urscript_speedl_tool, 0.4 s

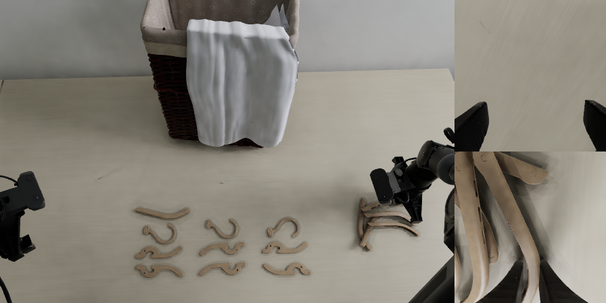R 430 840 320, 0 100 0, -3 0 100, 13. L -424 731 207, -2 100 2, 54 2 -84, 79. Camera 855, 1 88 48, 100 -1 0

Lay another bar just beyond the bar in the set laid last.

speedl(in_tool([0.001, -0.003, -0.063, 0.00, 0.00, 0.00]), a=5) # right
rq_move(255) # right
speedl(in_tool([0.000, 0.000, 0.000, 0.00, 0.00, 0.00]), a=5) # left
rq_move(50) # left
